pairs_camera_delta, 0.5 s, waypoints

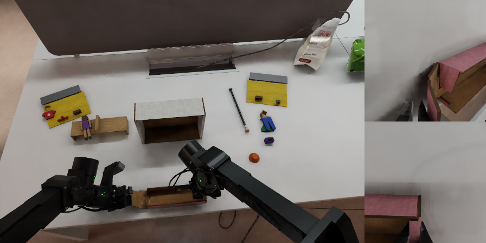R 67 215 712, 1 49 87, 100 -9 4, 8. L -149 239 702, 65 33 69, 75 -39 -53, 6. Camera 748, 0 -51 -86

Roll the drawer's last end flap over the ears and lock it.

R: position x=-2 y=+0 z=+1 rotation rx=-0.6 ry=+0.0 rz=+0.5 grip=-8 | L: position x=+24 y=-10 z=-11 rotation rx=-1.2 ry=-6.4 rz=+2.7 grip=+18
